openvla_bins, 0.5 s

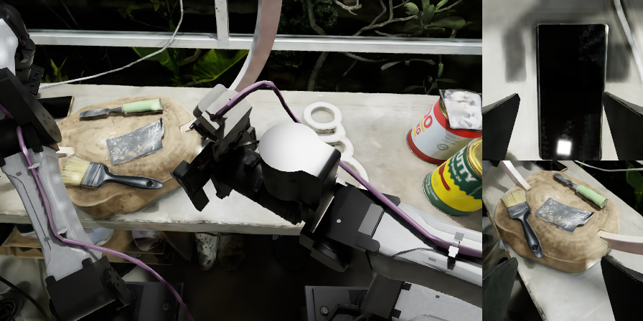R -74 -10 434, -80 -42 42, 58 -71 39, 86. L -550 -146 708, -63 45 63, -12 -86 50, 87. Camera 586, -1 -49 -87

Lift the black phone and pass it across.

128 128 128 128 128 128 255 128 129 128 128 127 128 255
